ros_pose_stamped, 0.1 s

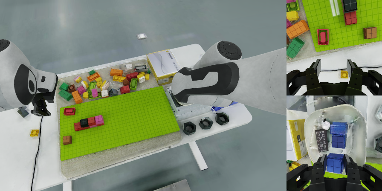R 548 -305 163, 30 6 -95, -95 3 -30, 32. L 620 262 174, 7 1 -100, -97 22 -6, 49. Camera 150 0 809, 54 -15 -82, -27 -96 0
right_pose: {position: {x: 0.5479, y: -0.3053, z: 0.1635}, orientation: {x: -0.691, y: 0.706, z: -0.085, w: 0.129}}
right_gripper: {position: 0.0318}
left_pose: {position: {x: 0.6196, y: 0.2622, z: 0.1738}, orientation: {x: -0.625, y: 0.780, z: -0.016, w: 0.030}}
left_gripper: {position: 0.0494}

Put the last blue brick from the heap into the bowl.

right_pose: {position: {x: 0.5547, y: -0.3084, z: 0.1477}, orientation: {x: -0.684, y: 0.712, z: -0.082, w: 0.134}}
right_gripper: {position: 0.0002}
left_pose: {position: {x: 0.6195, y: 0.2622, z: 0.1738}, orientation: {x: -0.625, y: 0.780, z: -0.016, w: 0.030}}
left_gripper: {position: 0.0496}
